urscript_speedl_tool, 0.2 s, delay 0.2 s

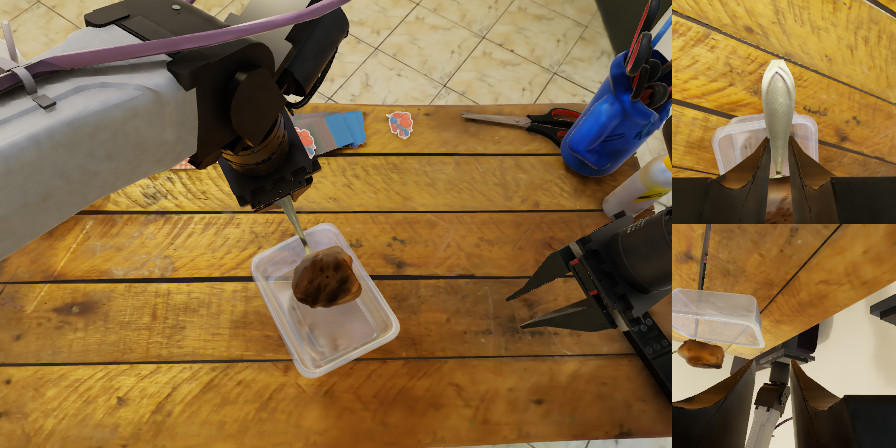R 198 440 125, -40 91 -4, 42 15 -89, 25. L -47 442 247, -2 93 38, 89 -16 42, 13. Camera 563, 2 90 43, 100 -3 0

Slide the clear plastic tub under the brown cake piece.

speedl(in_tool([0.000, 0.000, 0.000, 0.00, 0.00, 0.00]), a=5) # right
rq_move(179) # right
speedl(in_tool([-0.072, -0.022, 0.066, -0.02, 0.31, 0.04]), a=5) # left
rq_move(255) # left
